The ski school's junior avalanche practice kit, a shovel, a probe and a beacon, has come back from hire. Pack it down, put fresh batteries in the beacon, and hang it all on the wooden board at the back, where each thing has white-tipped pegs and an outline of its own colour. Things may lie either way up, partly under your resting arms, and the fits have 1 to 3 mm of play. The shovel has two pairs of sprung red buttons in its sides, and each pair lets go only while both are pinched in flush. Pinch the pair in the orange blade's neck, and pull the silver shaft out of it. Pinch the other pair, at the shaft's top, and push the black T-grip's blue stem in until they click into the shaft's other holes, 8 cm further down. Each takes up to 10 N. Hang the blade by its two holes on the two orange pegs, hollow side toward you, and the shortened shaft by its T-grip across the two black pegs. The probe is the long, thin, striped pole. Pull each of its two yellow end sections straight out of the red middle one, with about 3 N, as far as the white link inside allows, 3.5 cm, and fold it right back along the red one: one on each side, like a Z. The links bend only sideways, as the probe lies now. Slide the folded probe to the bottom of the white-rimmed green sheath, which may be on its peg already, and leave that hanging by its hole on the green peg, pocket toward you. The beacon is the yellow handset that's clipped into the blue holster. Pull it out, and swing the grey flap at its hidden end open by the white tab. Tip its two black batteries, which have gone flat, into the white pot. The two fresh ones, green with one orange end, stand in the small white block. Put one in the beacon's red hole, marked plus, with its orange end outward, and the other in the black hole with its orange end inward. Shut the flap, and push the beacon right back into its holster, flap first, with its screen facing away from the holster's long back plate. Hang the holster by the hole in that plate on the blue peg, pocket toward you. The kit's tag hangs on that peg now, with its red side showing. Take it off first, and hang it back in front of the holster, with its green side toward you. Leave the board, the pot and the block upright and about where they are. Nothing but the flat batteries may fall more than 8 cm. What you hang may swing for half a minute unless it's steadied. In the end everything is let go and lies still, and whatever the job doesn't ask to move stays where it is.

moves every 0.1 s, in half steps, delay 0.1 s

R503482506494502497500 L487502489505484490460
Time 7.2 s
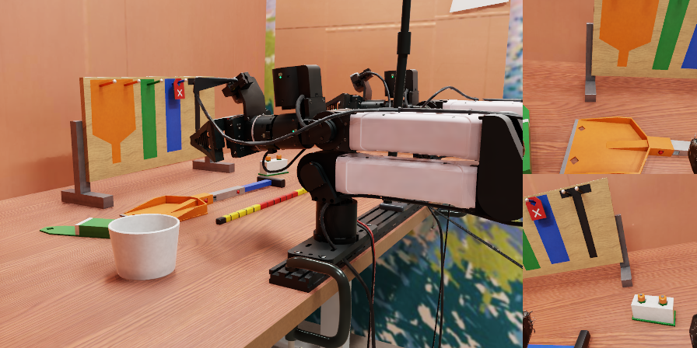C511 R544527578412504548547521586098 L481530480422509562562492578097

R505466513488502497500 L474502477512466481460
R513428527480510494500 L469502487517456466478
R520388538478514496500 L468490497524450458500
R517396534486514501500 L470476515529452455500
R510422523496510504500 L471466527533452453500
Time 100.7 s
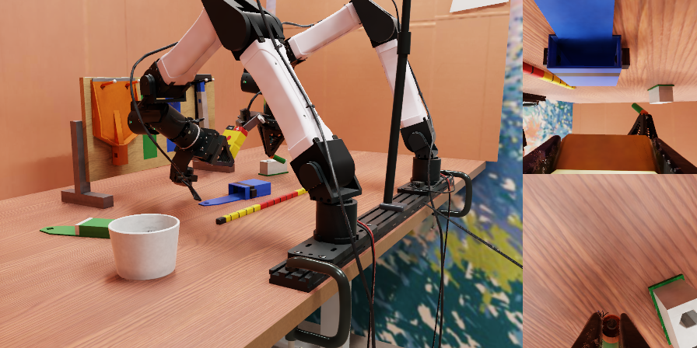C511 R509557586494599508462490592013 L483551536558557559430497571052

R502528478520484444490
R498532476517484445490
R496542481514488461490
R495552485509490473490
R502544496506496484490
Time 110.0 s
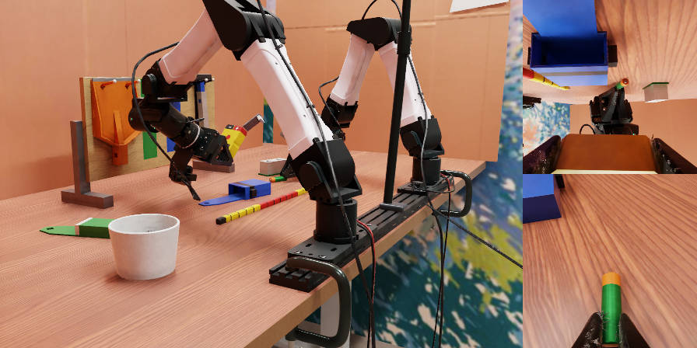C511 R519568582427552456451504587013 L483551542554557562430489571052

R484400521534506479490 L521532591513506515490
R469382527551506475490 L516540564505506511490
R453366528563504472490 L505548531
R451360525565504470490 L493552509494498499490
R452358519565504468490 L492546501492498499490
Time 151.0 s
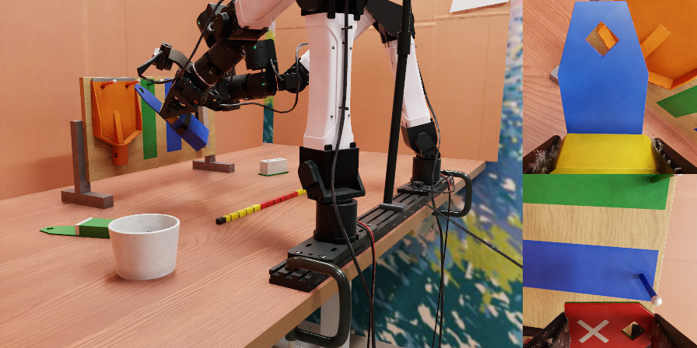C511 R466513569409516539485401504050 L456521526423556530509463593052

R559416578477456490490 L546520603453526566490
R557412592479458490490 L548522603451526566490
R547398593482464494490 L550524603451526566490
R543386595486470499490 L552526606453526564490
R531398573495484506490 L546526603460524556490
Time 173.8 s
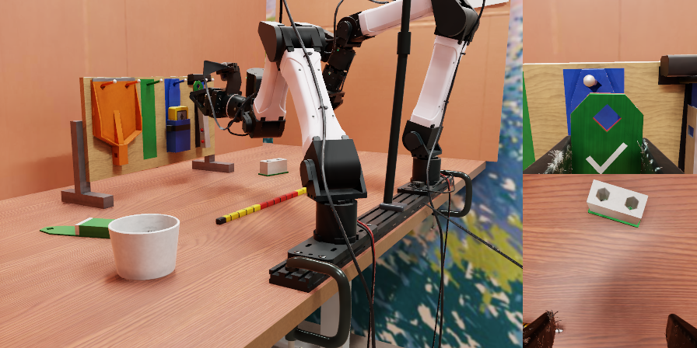C511 R538534593464591522552500585069 L462515575418478552553503585037

L497464488508498503490
L501462490508500503490
L501462490508498503490
L501464490508498503490
L501464490508498503490
L501466490508500503490
L501470492506500501490
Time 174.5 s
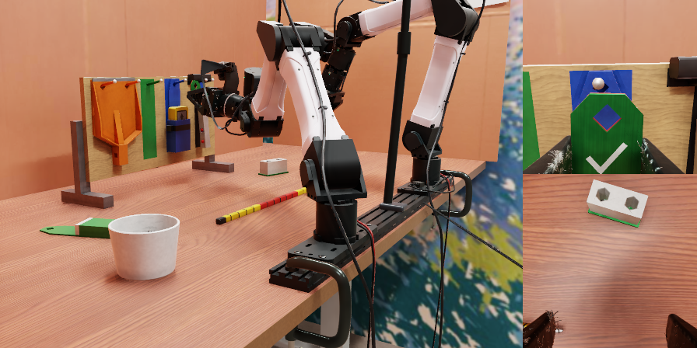C511 R538534593464591522552500585069 L462513574418477552553502585037

L500484496
L498502498
L498512502
L498512502
L498512502
L498512502
L500510502
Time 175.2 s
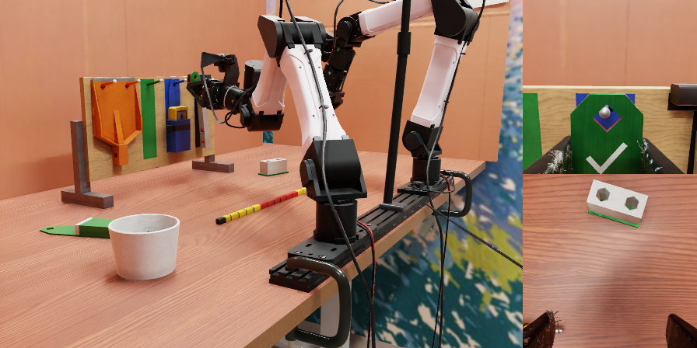C511 R538534593464591522552500585069 L462510574418475551552501585037

L500510500
L500508500
L500508500
L500508500
L500508500
L500508500
L500508500
L500508500
L500508500
L493508505
L487508509500502500490
L481508510
L479508514500500502490
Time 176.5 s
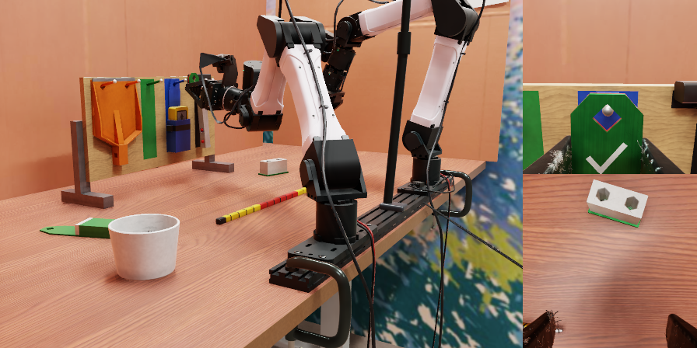C511 R538534593464591522552500585069 L460510573417476551552501585037

L486506517
L494506518
L498502516
L500500516
L500500516
L498502516
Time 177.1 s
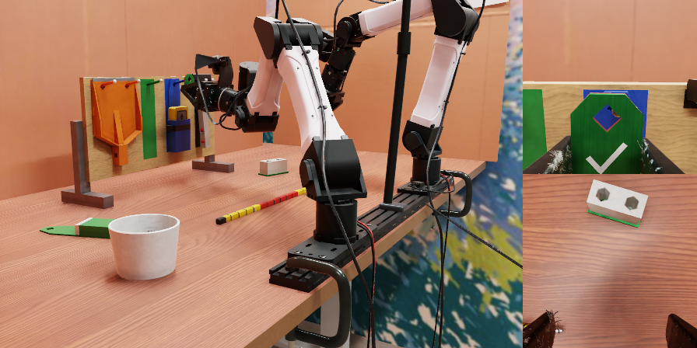C511 R538534593464591522552500585069 L458511574417476550552501586037

L501504512
L501504506
hold
hold
hold
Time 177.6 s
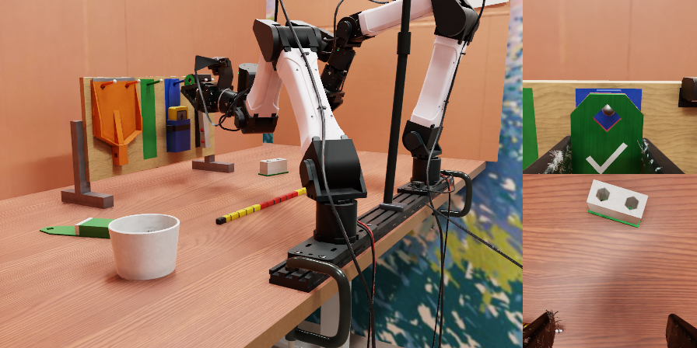C511 R538534593464591522552500585069 L458511575418476551552501585037

hold
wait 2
L498498504
L493498507
L489498509
L485502509
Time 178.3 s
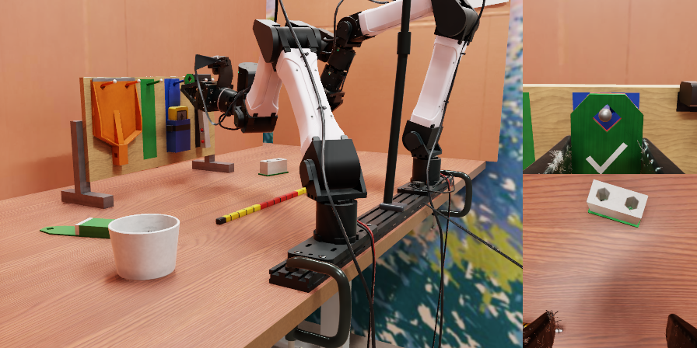C511 R538534593464591522552500585069 L458511576418475551553501585037

L485502505
L483504504
L500500500
hold
hold
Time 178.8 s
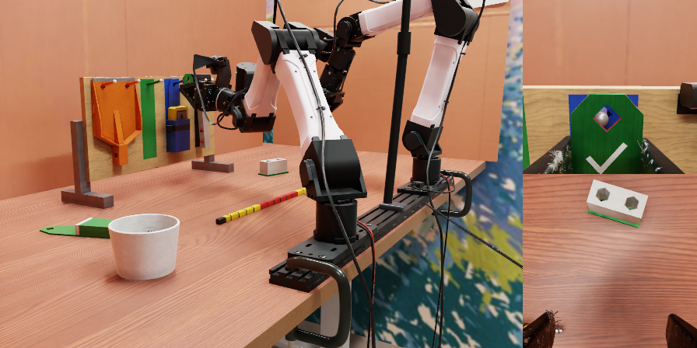C511 R538534593464591522552500585069 L457511577418475551552501585037

L502502496
L502502496
L502502496
L502502496
L500502496
L511500489
L522498484498498500490
L541498476
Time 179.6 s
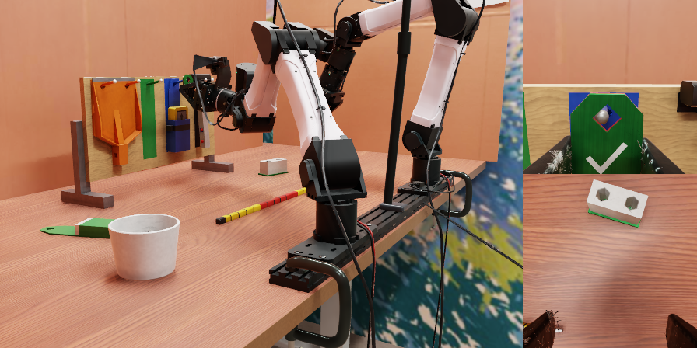C511 R538534593464591522552500585069 L457513577417477551552503585037

L554484465
L545472472506500501490
L526460478508500501490
L500458484510498501490
L481464488508496501490
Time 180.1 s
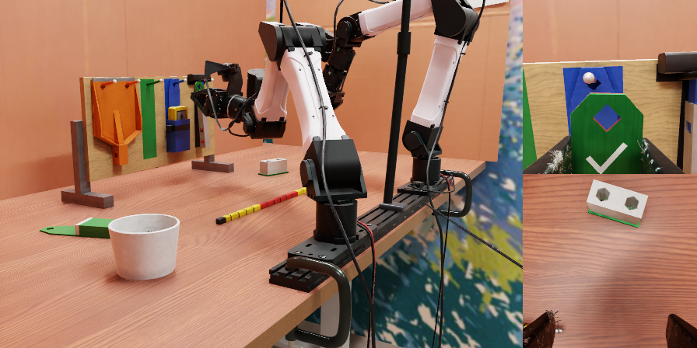C511 R538534593464591522552500585069 L464515575418478553554504584037

L483466488508496501490
L485466488510496501490
L493464491510498501490
L497464494510498501490
L497464494510498501490
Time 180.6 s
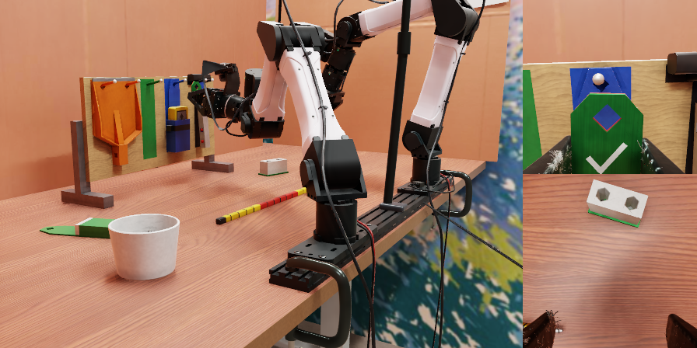C511 R538534593464591522552500585069 L463515574418478552553505585037

L497464494510498501490
L497466494510498501490
L497470494508498501490
L497474494506498501490
L497478494
L498488496
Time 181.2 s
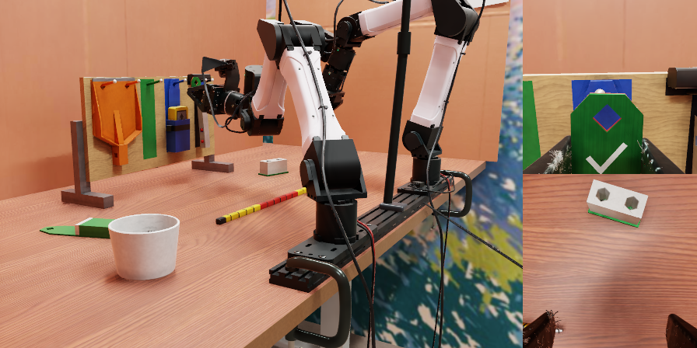C511 R538534593464591522552500585069 L462511574418475551553502585037

hold
L500504498
L500504500
hold
hold
L500504500
hold
L500504500
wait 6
L494502503
L487502509500502500490
L479502510
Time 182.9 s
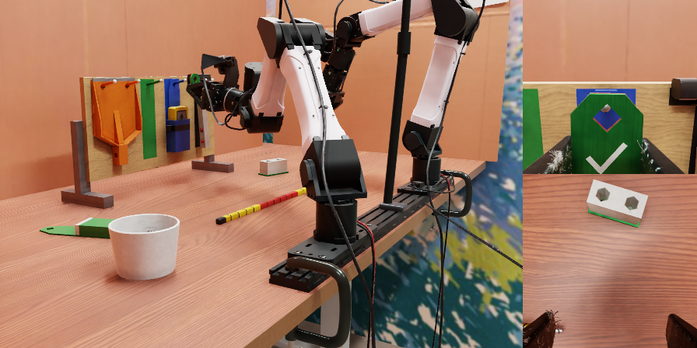C511 R538534593464591522552500585069 L461511574417476550552502586037

L477500514
L486504515
L496512518
L502518518
L504518519
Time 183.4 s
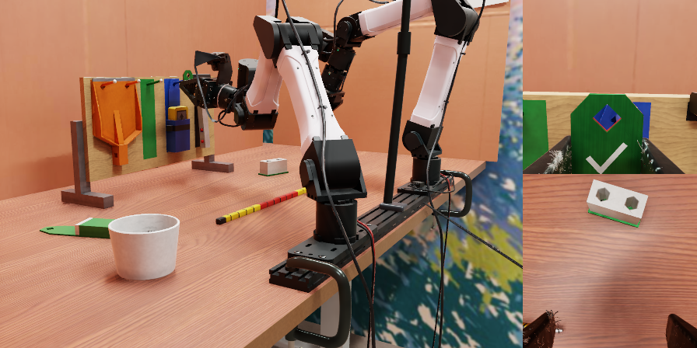C511 R538534593464591522552500585069 L458508573417474549551500586037

L504520517
L502520516
L503522514
L503524512
L501524508
L502514504
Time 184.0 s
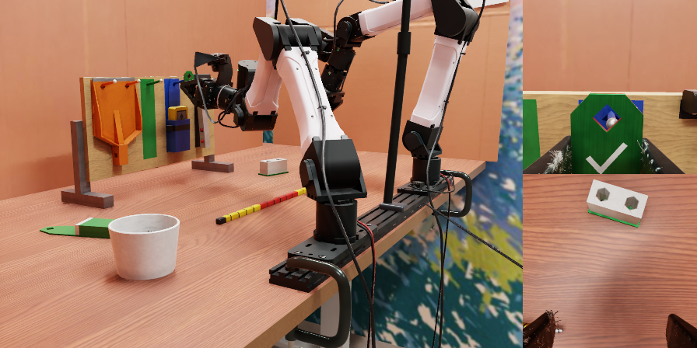C511 R538534593464591522552500585069 L458510575418475551552501585037

hold
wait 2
L498498504
L495500508
L491500509
L487504509
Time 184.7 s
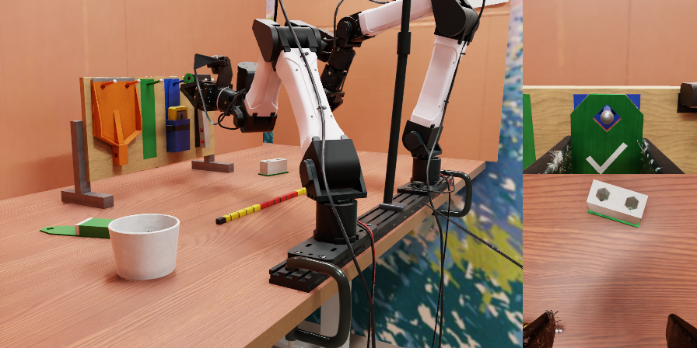C511 R538534593464591522552500585069 L458510576418475551553501585037

L485504507
L481504504
L480504504
L500500500
L500500500
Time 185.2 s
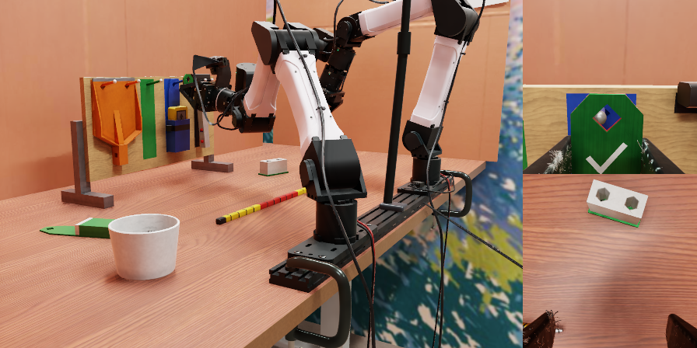C511 R538534593464591522552500585069 L457511578418475551553500585037

L500502498
hold
hold
hold
hold
hold
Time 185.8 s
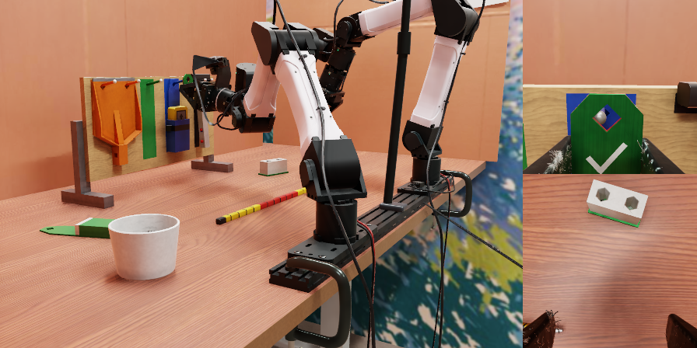C511 R538534593464591522552500585069 L457511578418475551553501585037

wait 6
L511500491
L522498484
L539498474
L552486465
L545468472
L528452479510502501490
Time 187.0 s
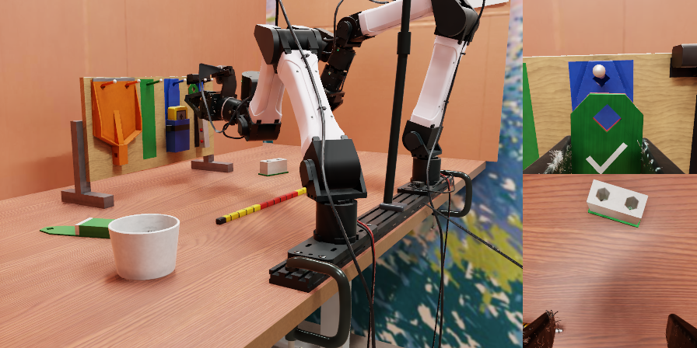C511 R538534593464591522552500585069 L463517575418478553553505584037

L498450484510500501490
L481458488510498501490
L481460488510498501490
L483460490510498501490
L491460493510500501490
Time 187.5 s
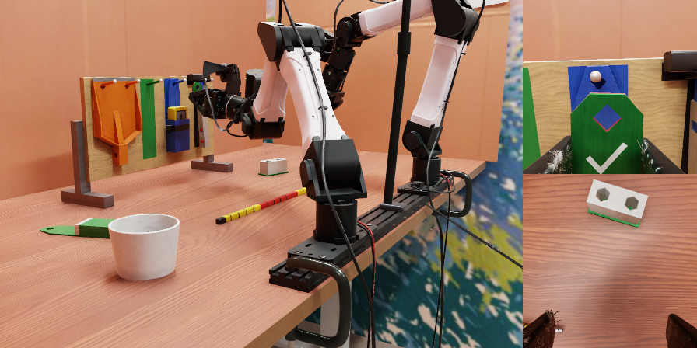C511 R538534593464591522552500585069 L463516574418478553553504585037

L494460495510500501490
L494458495510500501490
L494458495510500501490
L497458494512500501490
L497462494510500501490
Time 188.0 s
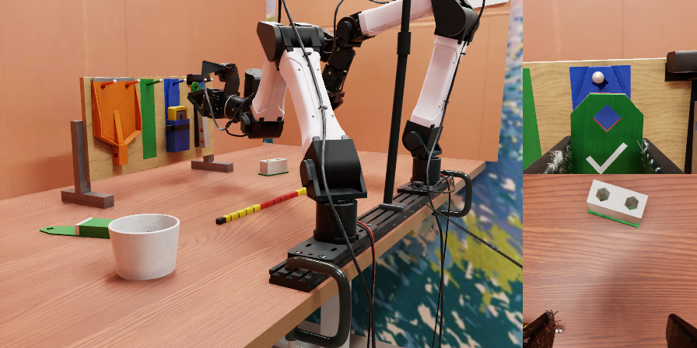C511 R538534593464591522552500585069 L462515574418478552553504585037

L500470496508500501490
L500482498
hold
L500504500
L500504500
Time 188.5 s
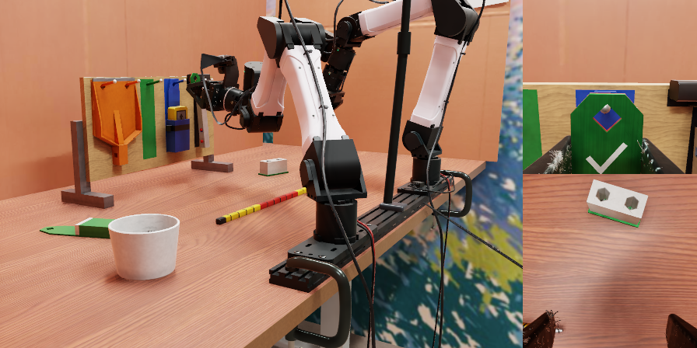C511 R538534593464591522552500585069 L462510574418475551553501585037

L500504500
L500504500
L500504500
L500504500
L500504500
L500504500
L500504500
L500504500
L500504500
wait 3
L498504504
L493504505500502500490
L485504509
L481504512
L481504512
L484510515
L490520515
L495522514
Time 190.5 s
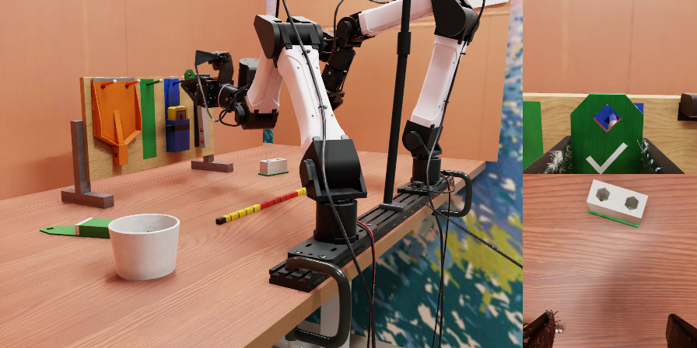C511 R538534593464591522552500585069 L458508574418474550552499585037

L497526514
L499526514
L497528514
L497526512
L497528510
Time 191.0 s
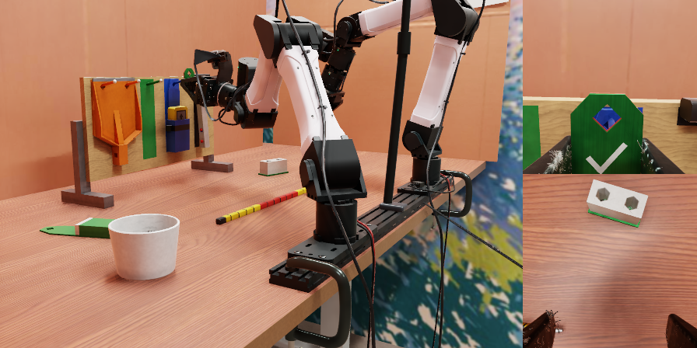C511 R538534593464591522552500585069 L458508575418474551553499585037

L499524508
L500514504
hold
hold
hold
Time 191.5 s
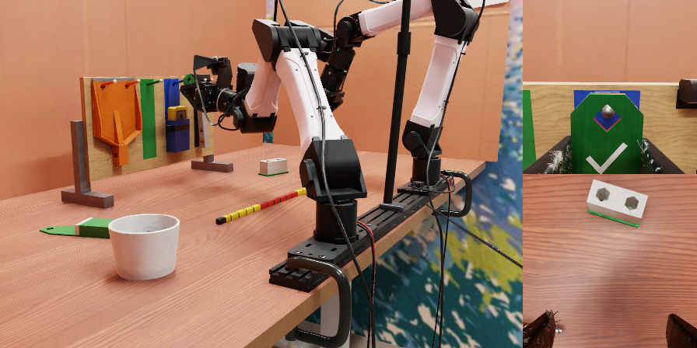C511 R538534593464591522552500585069 L458511576418475552554501584037

L498498504
L493496505
L489500509
L485504509
L487508507
L487508507498498500490
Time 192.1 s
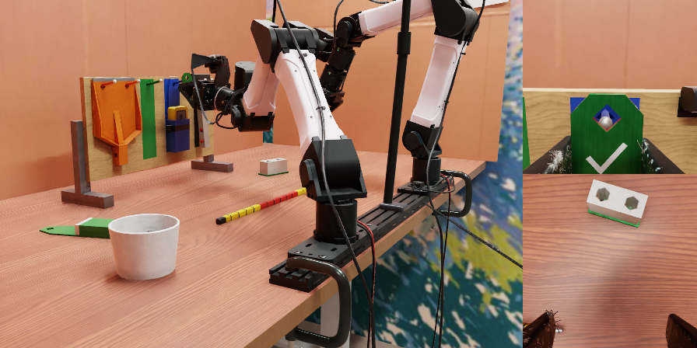C511 R538534593464591522552500585069 L457510577418475552554500584037

L500500500500500500490
L500500500
hold
hold
hold
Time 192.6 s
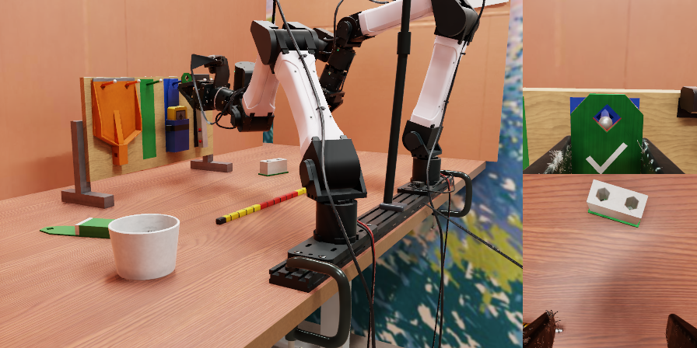C511 R538534593464591522552500585069 L456510577418475551553499585037

hold
hold
hold
hold
hold
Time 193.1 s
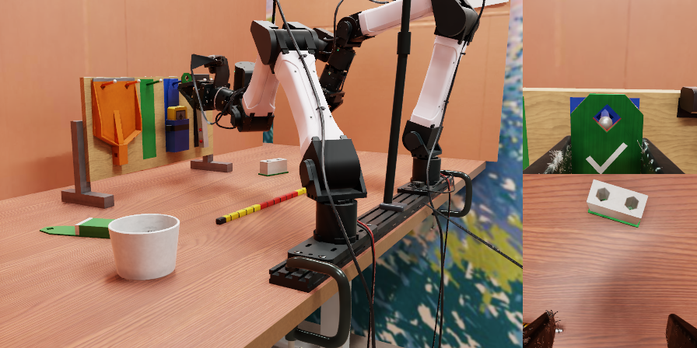C511 R538534593464591522552500585069 L456510577418475551553499585037

hold
hold
hold
hold
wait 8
L502496498
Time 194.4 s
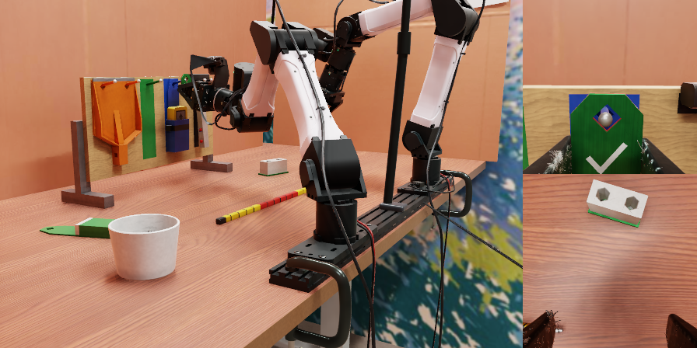C511 R538534593464591522552500585069 L456511577419475552554500584037

L502496498
L502496498
L513496493
L525494486500496500490
L544492478
L555482471504498500490
L550470479
